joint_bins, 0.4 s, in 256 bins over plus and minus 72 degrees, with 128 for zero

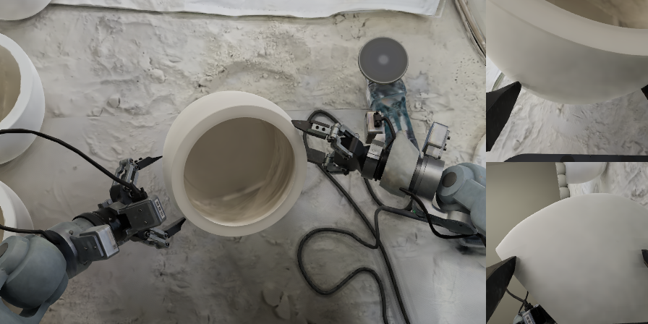R joints -49 40 -29 66 120 -27 -50, 445 -170 226, 57 82 -8, -10 -3 -99, 101. L joints 56 -46 12 -99 5 4 30, 411 27 217, 38 -71 -59, -91 -15 -40, 101. Camera 91 -2 1461, 26 -7 -96, -25 -97 0

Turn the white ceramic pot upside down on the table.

130 127 122 128 127 131 121 255 131 130 128 126 131 125 124 255
